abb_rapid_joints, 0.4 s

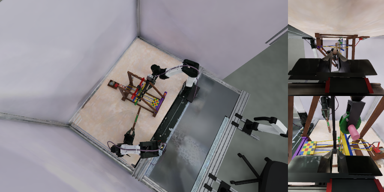R joints 17 100 47 36 -72 -19, 315 -40 157, -1 100 -7, 100 1 2, 12. L joints 36 95 54 -70 42 -60, 230 306 114, 18 -69 -70, 97 25 1, 16. Camera 128 300 1298, 15 -24 -96, -84 -54 1
T_ROB_R: MoveAbsJ [17.3,99.6,46.6,35.6,-72.3,-18.7], vmax, fine, tool0;
T_ROB_R: g_MoveTo 12.1;
T_ROB_L: MoveAbsJ [35.9,94.5,54.2,-70.0,42.3,-60.1], vmax, fine, tool0;
T_ROB_L: g_MoveTo 15.8;

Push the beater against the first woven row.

T_ROB_R: MoveAbsJ [17.3,98.7,46.9,34.2,-71.7,-19.5], vmax, fine, tool0;
T_ROB_R: g_MoveTo 0.0;
T_ROB_L: g_MoveTo 0.0;
